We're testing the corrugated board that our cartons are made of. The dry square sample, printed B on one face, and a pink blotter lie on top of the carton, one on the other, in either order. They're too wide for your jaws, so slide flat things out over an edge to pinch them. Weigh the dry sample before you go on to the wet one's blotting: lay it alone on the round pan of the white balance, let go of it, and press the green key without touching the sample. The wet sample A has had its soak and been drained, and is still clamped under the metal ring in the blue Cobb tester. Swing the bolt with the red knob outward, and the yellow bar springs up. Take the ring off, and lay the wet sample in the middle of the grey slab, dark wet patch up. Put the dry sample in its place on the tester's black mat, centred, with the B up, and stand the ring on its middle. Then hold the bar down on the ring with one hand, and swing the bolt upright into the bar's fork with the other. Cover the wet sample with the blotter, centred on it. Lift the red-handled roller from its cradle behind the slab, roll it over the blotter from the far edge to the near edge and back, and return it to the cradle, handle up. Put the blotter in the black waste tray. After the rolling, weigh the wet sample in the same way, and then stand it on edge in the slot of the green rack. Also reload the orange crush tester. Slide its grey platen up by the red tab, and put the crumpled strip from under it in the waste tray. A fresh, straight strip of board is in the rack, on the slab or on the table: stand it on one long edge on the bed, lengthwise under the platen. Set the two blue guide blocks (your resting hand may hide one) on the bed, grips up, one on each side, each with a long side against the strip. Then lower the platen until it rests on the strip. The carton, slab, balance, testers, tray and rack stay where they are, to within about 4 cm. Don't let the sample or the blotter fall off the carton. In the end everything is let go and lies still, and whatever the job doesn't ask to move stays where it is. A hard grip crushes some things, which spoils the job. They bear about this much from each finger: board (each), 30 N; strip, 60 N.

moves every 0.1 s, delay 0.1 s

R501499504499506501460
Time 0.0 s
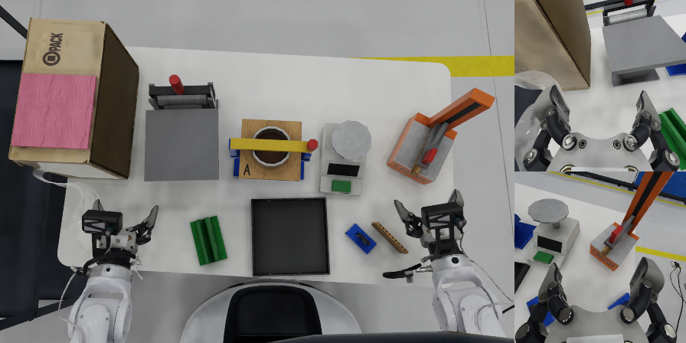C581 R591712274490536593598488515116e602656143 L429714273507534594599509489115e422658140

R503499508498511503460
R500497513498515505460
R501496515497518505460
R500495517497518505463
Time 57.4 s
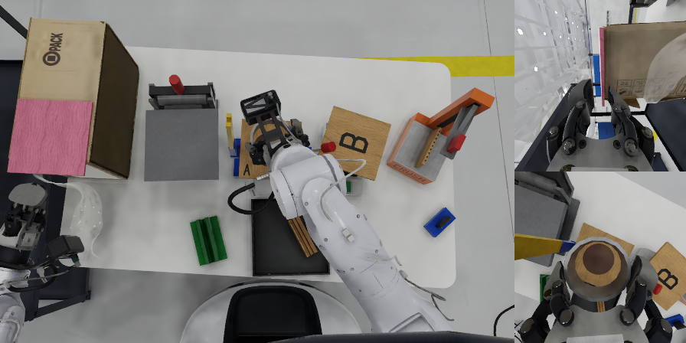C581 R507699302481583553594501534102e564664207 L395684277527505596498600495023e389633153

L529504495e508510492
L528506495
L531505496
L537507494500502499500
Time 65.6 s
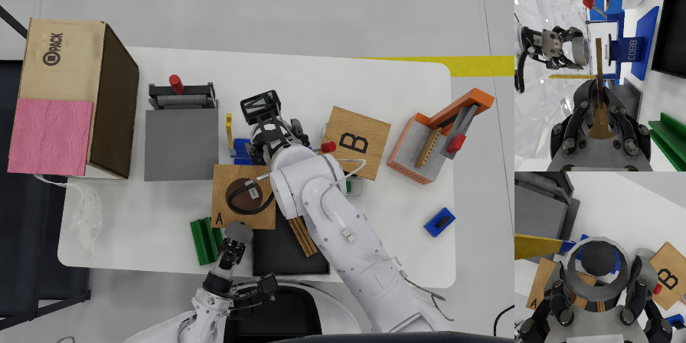C581 R507699302481583553594501534102e564664207 L490711259540502592499600499007e410660180

L475497503500498500500
L470496504
L462497506e480483502
L475498504
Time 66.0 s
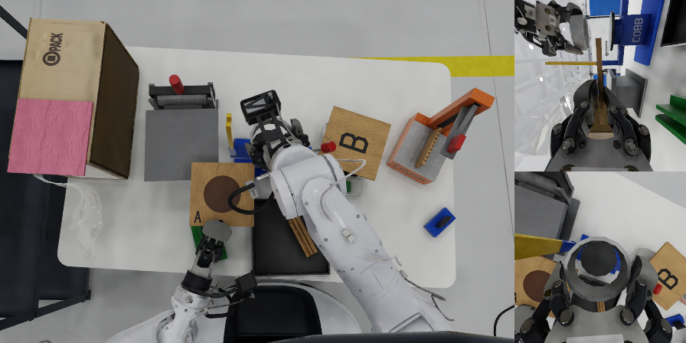C581 R507699302481583553594501534102e564664207 L479710261538501593499600499007e404655180

L478497508499499501500
L474497511498499500500
L465496516498498500500
L477496511
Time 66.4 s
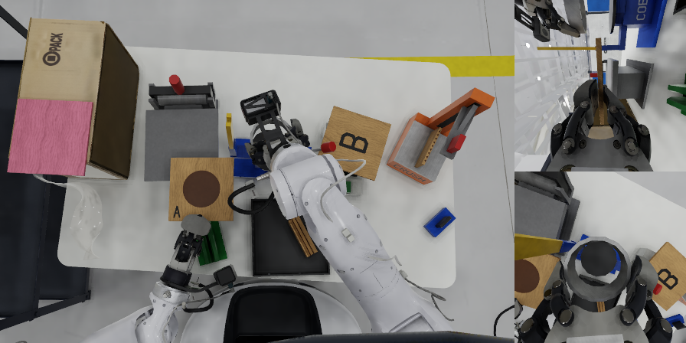C581 R507699302481583553594501534102e564664207 L468709264536504593499600497007e398650181

L485496517498499500500
L487496526495500500500
L482495534495500501500
L489495522e496495500
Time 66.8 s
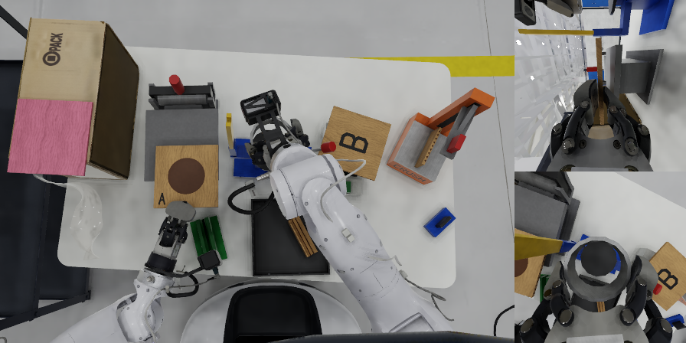C581 R507699302481583553594501534102e564664207 L460708272535509593499600491007e395646183

L495496523497500501500e499499500
L497499529494499500500
L497494533496499499500
L499497525498500500500
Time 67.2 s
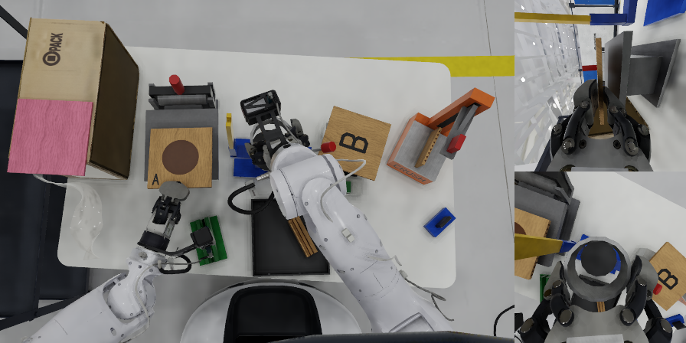C581 R507699302481583553594501534102e564664207 L458707283535515593499599485007e394644186

L499504519497500501500
L499510513
L499513509
L499510504500500500513
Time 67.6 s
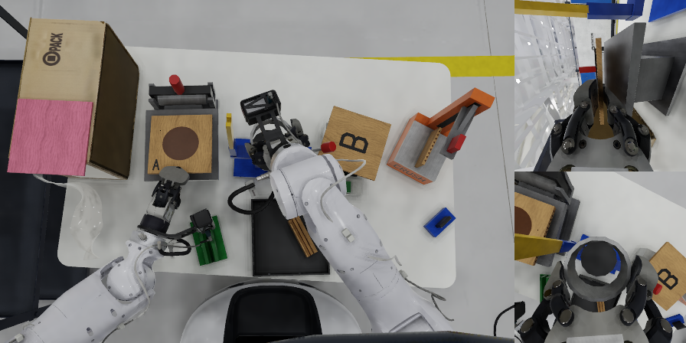C581 R507699302481583553594501534102e564664207 L457709290535517592499598482007e395645189

L500503502500500500513
L500500501500500500509
hold
hold
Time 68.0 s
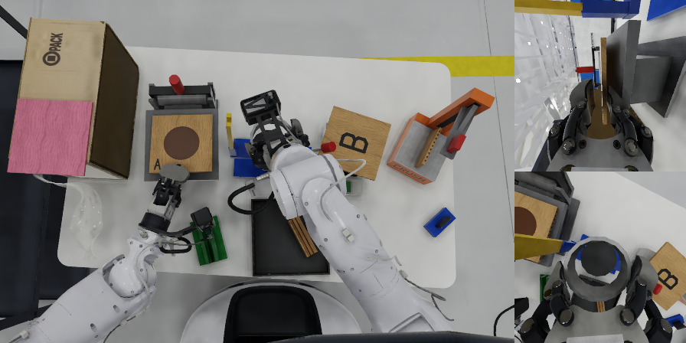C581 R507699302481583553594501534102e564664207 L457711291535517592499598482019e397646189

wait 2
L500502500495500502507
L501503501489500504507
L501502502486501505505
L501503502484501506500
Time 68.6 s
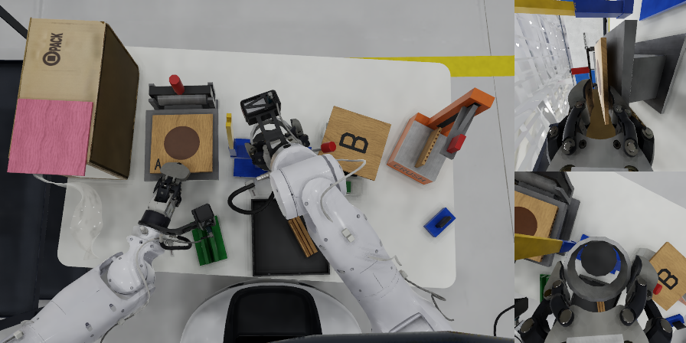C581 R507699302481583553594501534102e564664207 L457712291534528590495596472025e395644190

L500502499486500505500
L499500497489500504500
L495499488494500502500
L491499480
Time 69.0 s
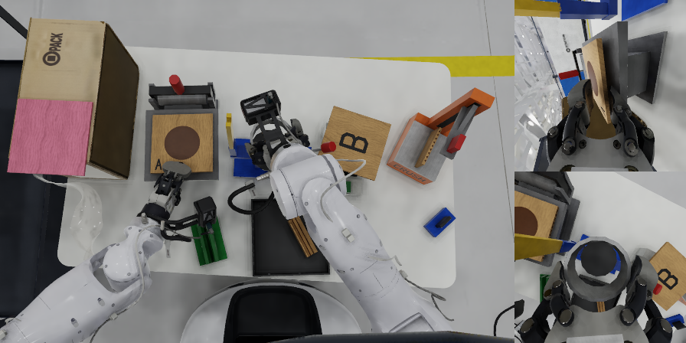C581 R507699302481583553594501534102e564664207 L457713291532546583489589455025e392639191

L492498474
L495494474
L511494482501501500500
L525497489502502499500
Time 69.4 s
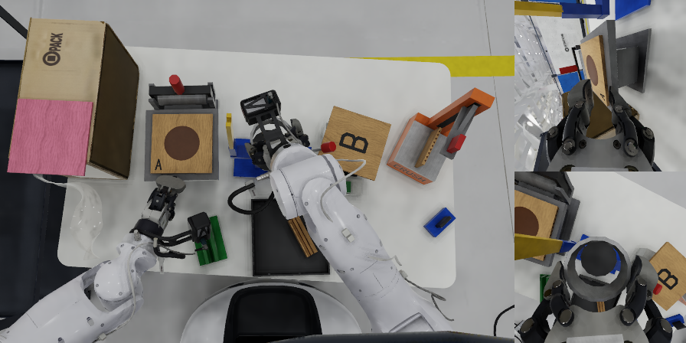C581 R507699302481583553594501534102e564664207 L455712282531546583489588455026e389636187

L536499492502503498500
L537500492502502499500e513521499
L538500492502502499500e515523498
L538499493502502498500
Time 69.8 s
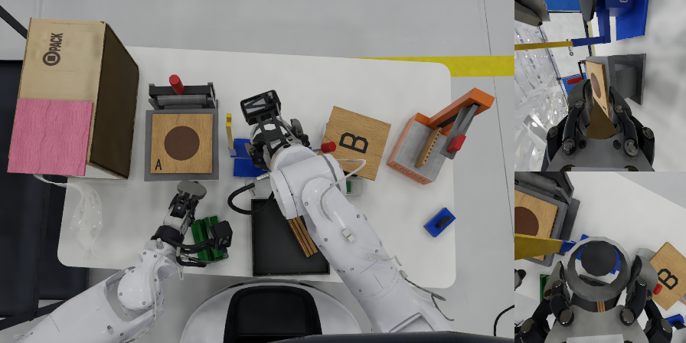C581 R507699302481583553594501534102e564664207 L469711279535543583488590458026e392641188

L536499495502501498500
L536500494502501499500
L522501495
L523502496501502499500
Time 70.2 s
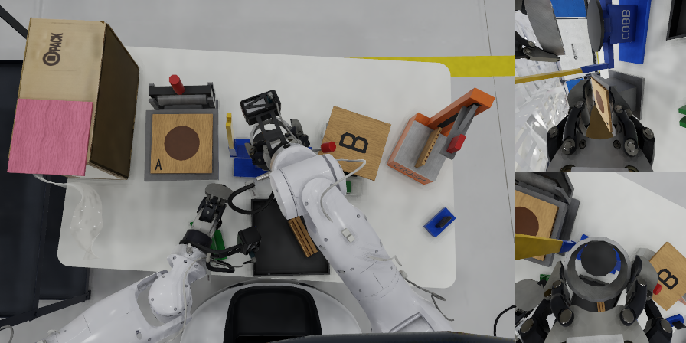C581 R507699302481583553594501534102e564664207 L483710278537540584490592461026e399649189

L529502497503502499500
L538501495503503498500
L522501497
L521501499502501499500
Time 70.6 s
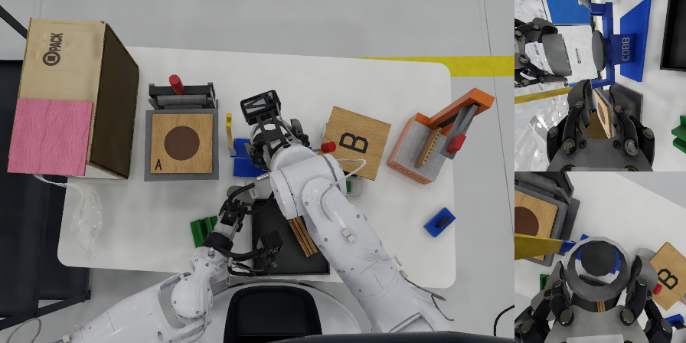C581 R507699302481583553594501534102e564664207 L494710276541536584490593465026e405654191

L528502501504502499500
L539502499504504498500
L522502500503502499500
L522502501503502499500e517511499
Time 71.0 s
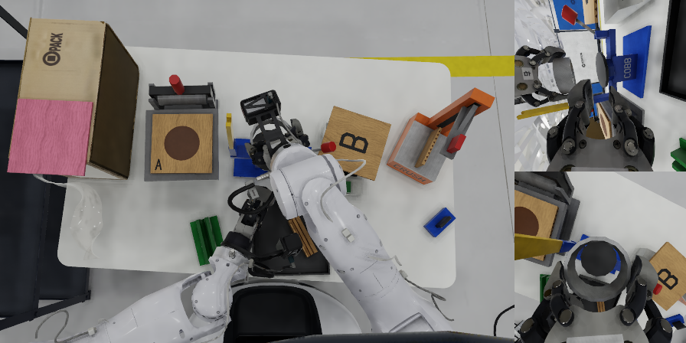C581 R507699302481583553594501534102e564664207 L506710277544531584491595470026e413659193

L528504503505503499500e523513500
L537504502505504497500
L521504501503503499500
L522504503504503499500
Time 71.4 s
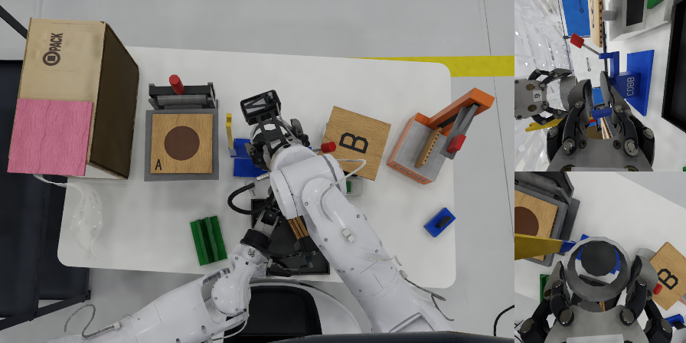C581 R507699302481583553594501534102e564664207 L517711278548525584492597476026e422663194

L528505506506504498500
L537506506506506497500
L521505504503503499500
L520505505504503499500
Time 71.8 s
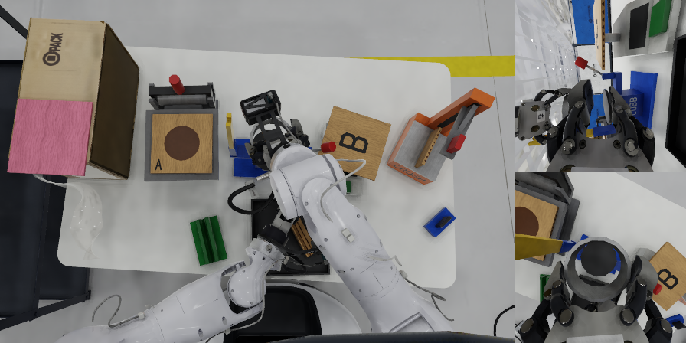C581 R507699302481583553594501534102e564664207 L528712280554517582494598483026e431666197

L526506507506504498500
L528506507506505498500
L522506506505504498500
L516506506504503499500
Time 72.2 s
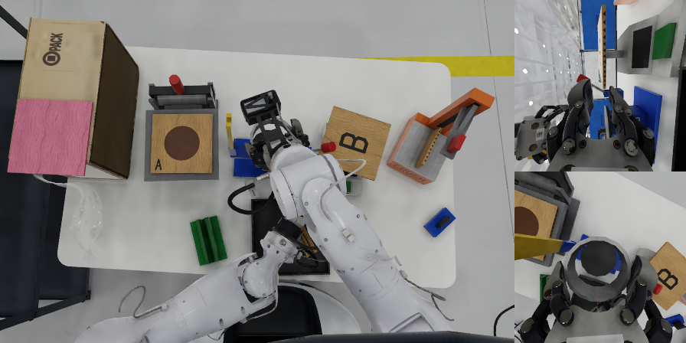C581 R507699302481583553594501534102e564664207 L538714283559509580496600491026e441667200

L514505504503502499500
L511503503503502499500
L509503502503502500500
L507503502
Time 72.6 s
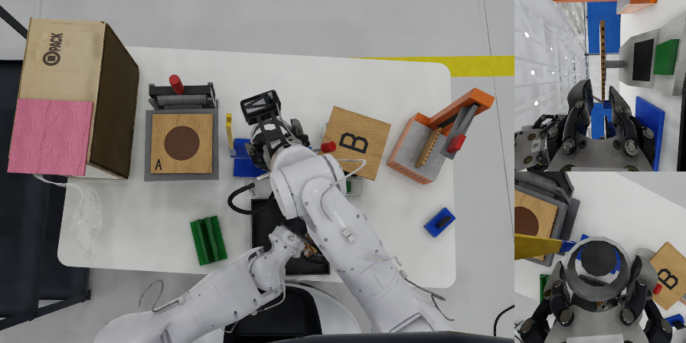C581 R507699302481583553594501534102e564664207 L543715285562504579498600496026e449667202

L507503502501501500500
L507502501502502499500
L506502502
L505502502
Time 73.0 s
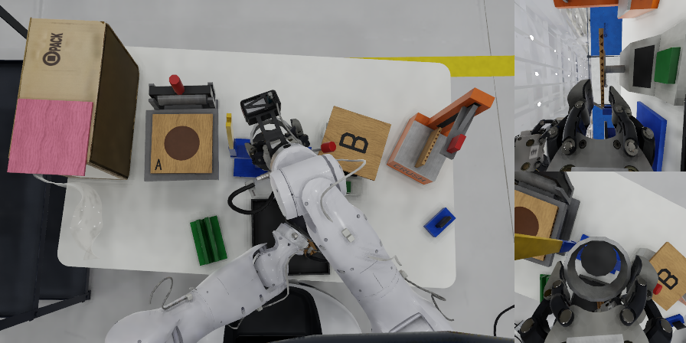C581 R507699302481583553594501534102e564664207 L546715285563502578499600498026e453666203

L503500500
hold
hold
hold
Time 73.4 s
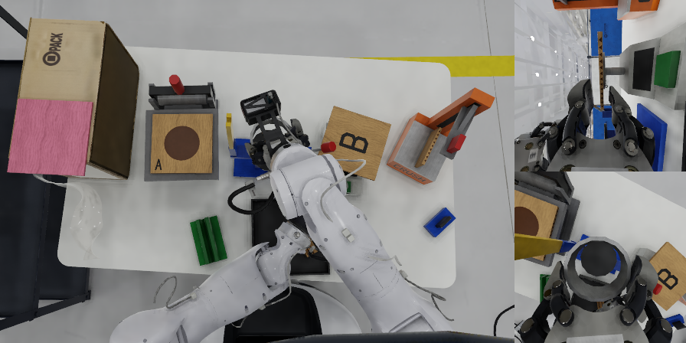C581 R507699302481583553594501534102e564664207 L547716286563502577498600499026e455666203

L504501505501501500500
L509501510
L507501509
L506501507
L505502507500501500500
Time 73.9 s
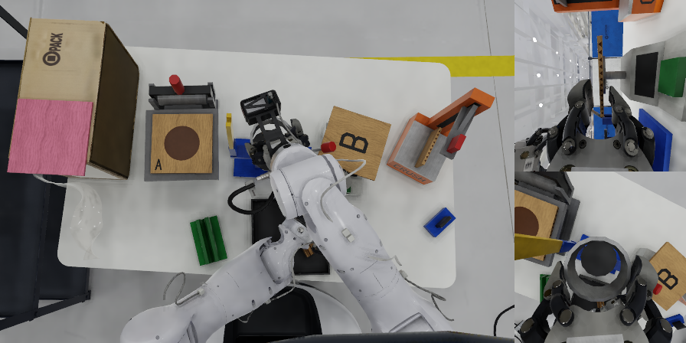C581 R507699302481583553594501534102e564664207 L550716288564501577498600500026e460665204

L507499508
L504500507
L502500504500500500480
L500500501500500500480
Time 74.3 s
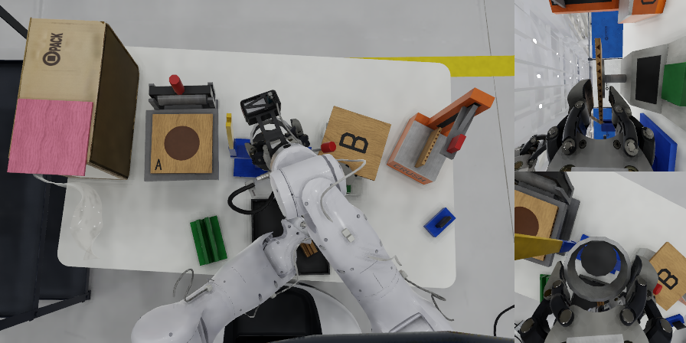C581 R507699302481583553594501534102e564664207 L552716291565501576499600500022e464664206

L499500501500500500488
hold
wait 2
L498496499
L497491497
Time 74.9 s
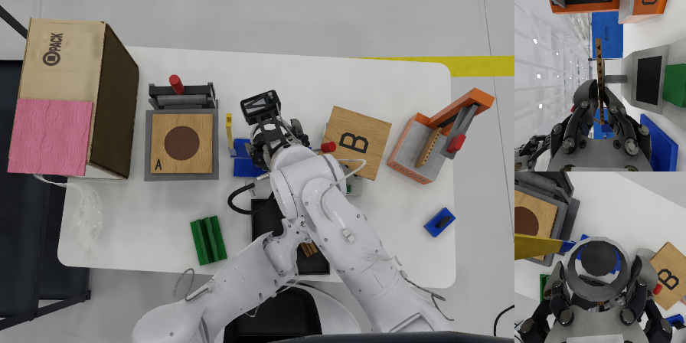C581 R507699302481583553594501534102e564664207 L552716291565501576499600500007e464663206

L499491497
L502494497
L502498498
hold
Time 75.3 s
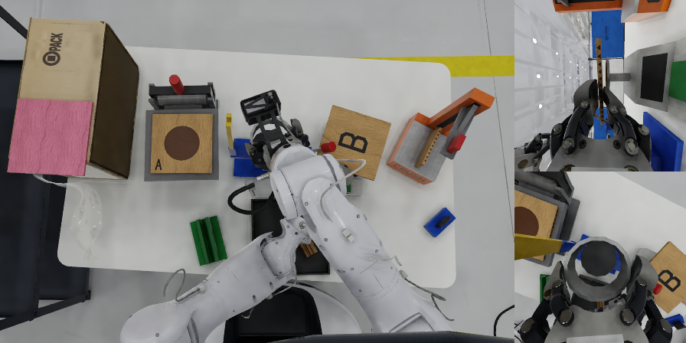C581 R507699302481583553594501534102e564664207 L551714291565501576499600500007e459665205

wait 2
L498499485500498500500
L495499470500497500500
L497500469
L497499470499498499500
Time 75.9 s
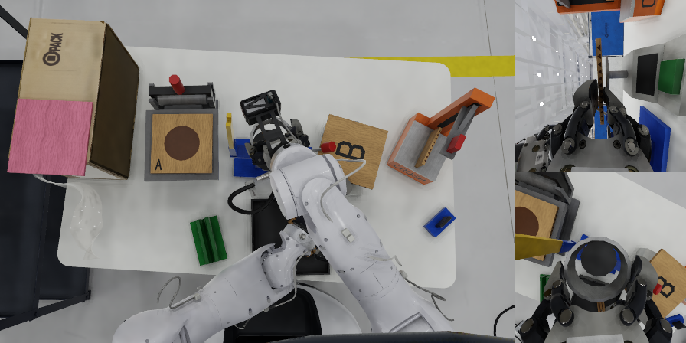C581 R507699302481583553594501534102e564664207 L549714284563501578498600500007e455666202

L495498468500496500500
L496500460499497500500
L498499475e491501498
L495499477500498499500e490500500
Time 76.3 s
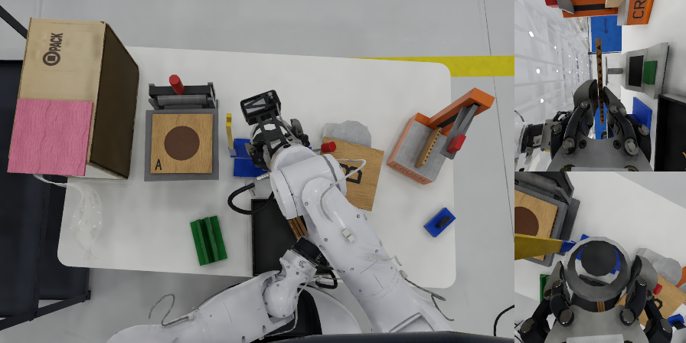C581 R507699302481583553594501534102e564664207 L548714271559502581498600499007e450669196

L491497472501497500500
L490500462500497500500
L495499476
L486499485499498499500e487498504
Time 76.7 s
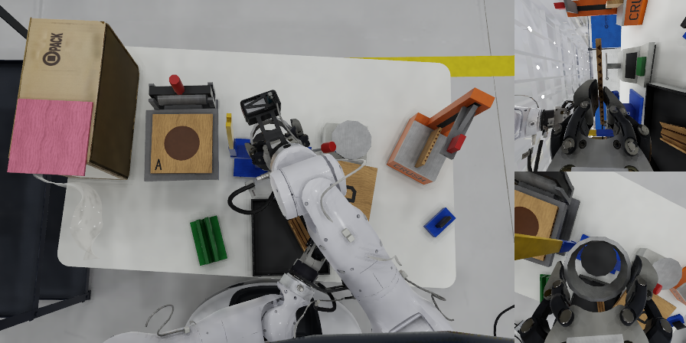C581 R507699302481583553594501534102e564664207 L544713260555502583498600499007e445670194

L473498486500496500500e480496506
L469500481500496501500
L469499490500496500500
Re505499503 L466499500500496499500
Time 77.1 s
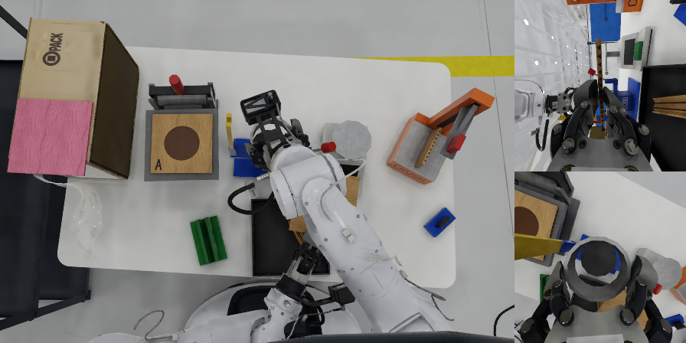C581 R507699302481583553594501534102e564664207 L534713255550502586498600499007e438669194

Re506499503 L462499506500496500500e475492509
L477499504e485493512
L480498505500499500500
L473498506500498499500
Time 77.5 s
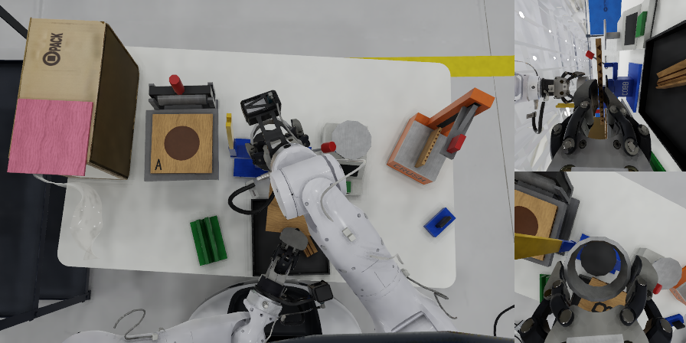C581 R507699301481583553594501534102e565664208 L522713256546502589498600499007e430666195

L462500510500496500500
L466499516500496500500
L471498522500496500500
L484498531e495492516
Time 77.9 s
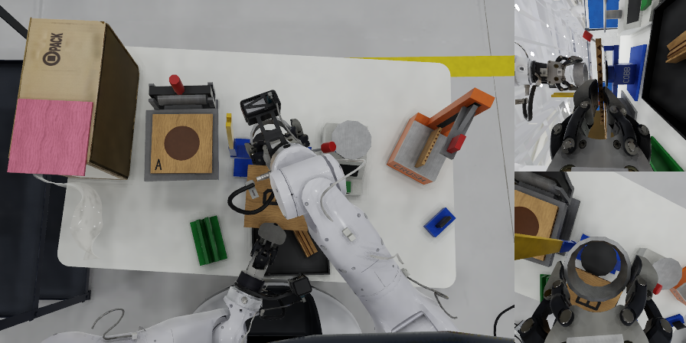C581 R507699302481583553594501534102e565664208 L509713260542503591498600498007e423663196

L496499536e504494519
L503497525
L503499524
L503500531
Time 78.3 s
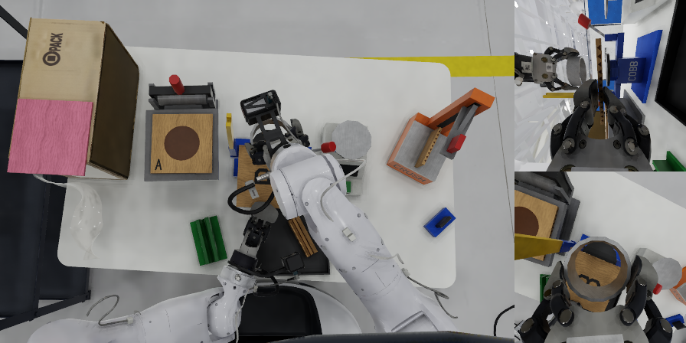C581 R507699302481583553594501534102e565664208 L506713271541503591498600498007e423661201

L501498528
Re505499503 L501498525
Re506499503 L503501526
L502503524
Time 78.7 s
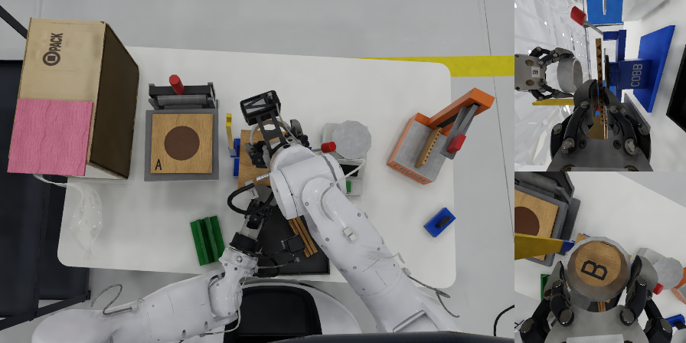C581 R507699301481583553594501534102e566664208 L507714281541503591498600498007e426661204

L501508515
L501508505500500500517e507505495
L500503502500500500517e502504494
L499500501500500500512
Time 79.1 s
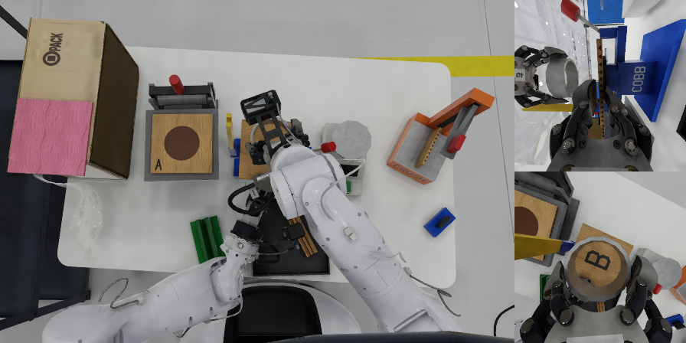C581 R507699302481583553594501534102e566664209 L507716286541502591498600498016e429662206

L499500501
hold
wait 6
R500515500 L494500487
R500530500 L488500474
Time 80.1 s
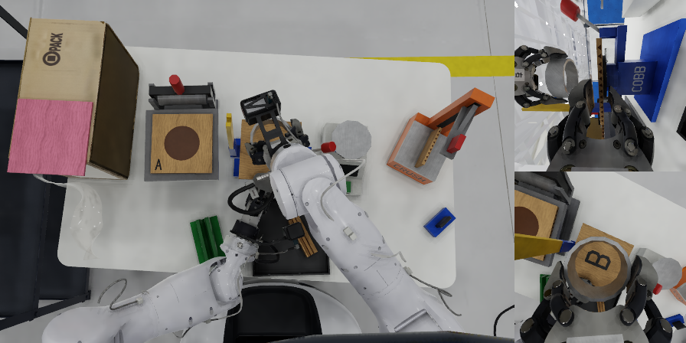C581 R507699302480582553594501534102e567664208 L507716286541502591498600499023e428662204

R501538496 L482497475497500496500
R500536496 L480492484495500492500
R499526497 L474485495493499488500
R499519497 L471482500491499485500
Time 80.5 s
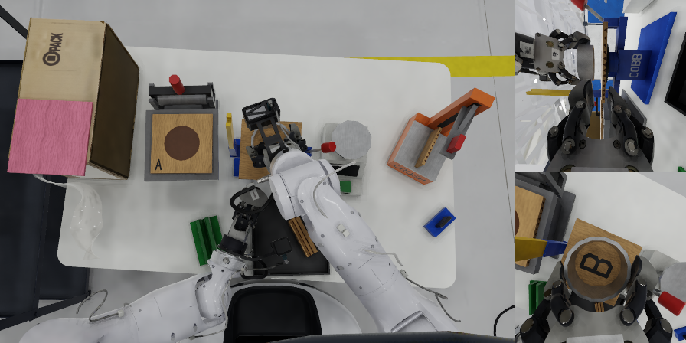C581 R507711302481582553594500533102e566665206 L499714278541503591505600494023e419660201

R498510498 L480484502494499490500e477491488
R498505498499500500514 L481483503494499490500e477491485
R498502498500500500514 L475482501491499486500
R499501498500500500512 L477484503494498490500
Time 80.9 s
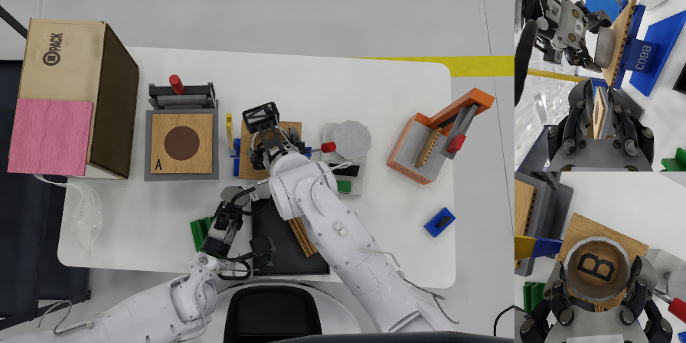C581 R507715302481583553594500533107e566665206 L490709278541507591522596483023e409655197

R500501498 L482484504494499490500
L482482506491499485500
L480480511489497484500e480486487
L487480512488498485500e485490485
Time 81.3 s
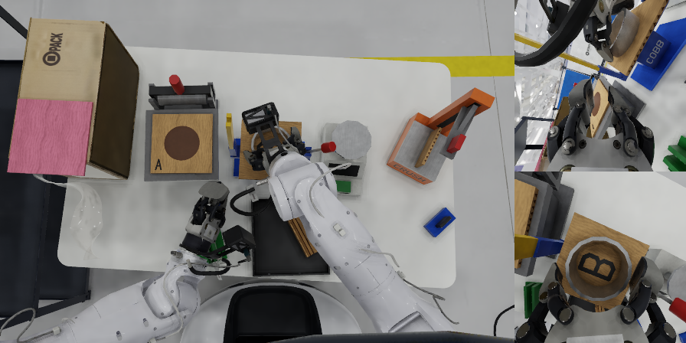C581 R507715302481583553594500533114e566665205 L481703280541511591539588472023e400648195

L492482514488497485476
L494483518488497486476
L501485518488498486487
L501483520488497486500
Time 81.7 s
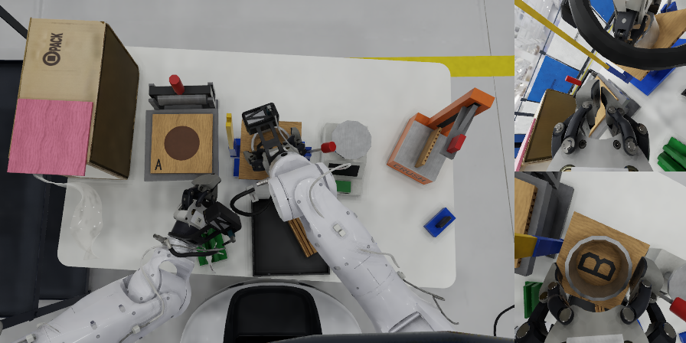C581 R507715302481583553594500533114e566665205 L477698285540520589558571459000e396644192

L502484519487497486500
L502484519488497486500
R501485498 L502485519489497487500
R502471495 L502486518489498487500
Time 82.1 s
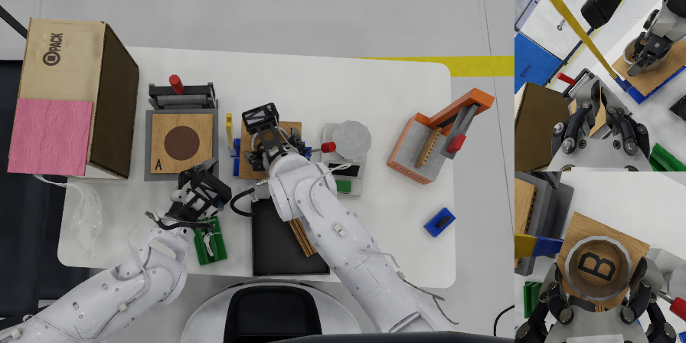C581 R507714301481583553594500533114e566665205 L478694293541528587572549450000e395642193

R502472498 L502489513493499491500
R512476499505499499500 L501489512493498492500
R523476498507499497500 L502491513490498490500
R522480497506499497500 L502488513492498491500
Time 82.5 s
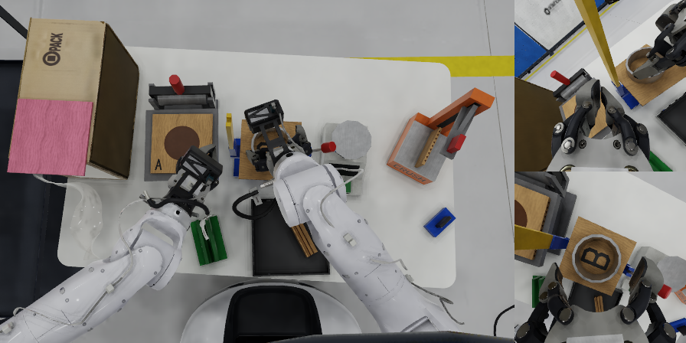C581 R510704300481581556594499534114e569666204 L478691298544534583579531447000e395642195

R524485496508499497460 L501490512493498492500
R531487496510500497460 L502493512492498492500e504504502
R536489495511500497460 L502491514492498491500e505505503
R523494497506500498466 L501494509495499494500
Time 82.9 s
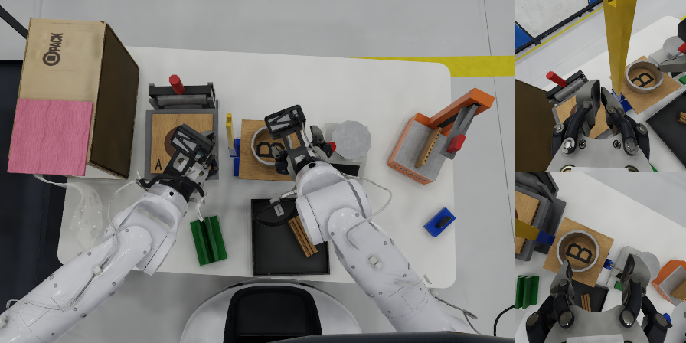C581 R521697299484574565594491533078e579667199 L479688302546538580583514446000e396642196

R524498494506503501478 L500495508495499495500
R530498491509506505490 L501495508493499494500
R532501490508507504500 L501492510494498494500
R527507487506508507500 L501495506497499497500
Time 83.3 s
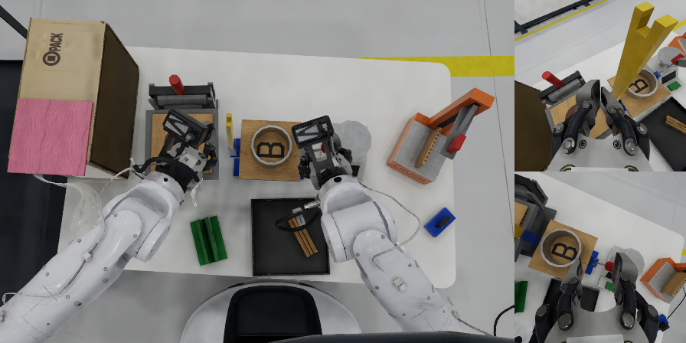C581 R531694297486566574596490527050e587669190 L479686306548541578585502447000e397642198

R524508487506509509500 L502498502
R519510488502507506500 L501500500
R510512498501504504500
R506512506502503504500
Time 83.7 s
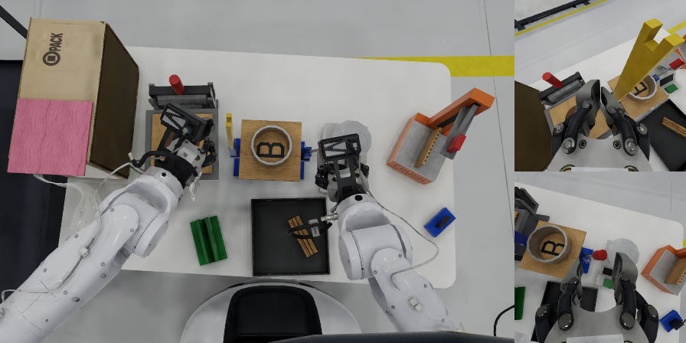C581 R539697294487559579599498517050e590669179 L479685307548541577585500447000e397642198

R506512505501502502500
R502509505
R499507507
R499506508
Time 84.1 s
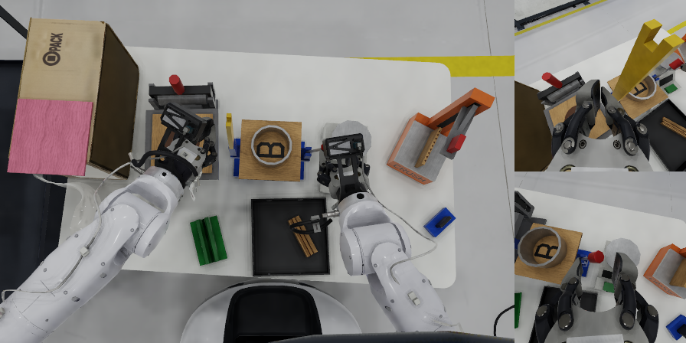C581 R540701296488558581599500515050e589669178 L479685307548541577585500447000e397642198

R499504507
R499504507
R499504507
R499504507
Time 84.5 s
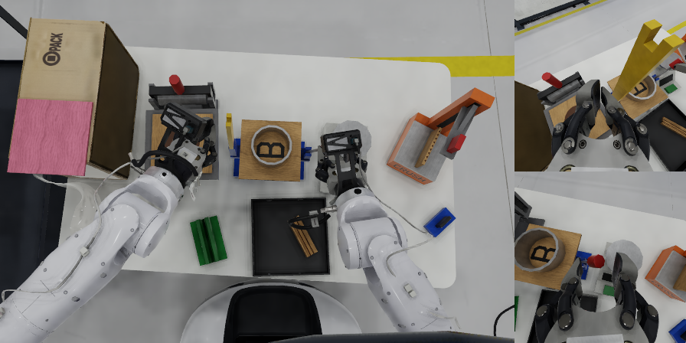C581 R540703298488558580599500515050e588670179 L479685307548541577585500447000e397642198

R499502505
R500500503
R500499502
hold
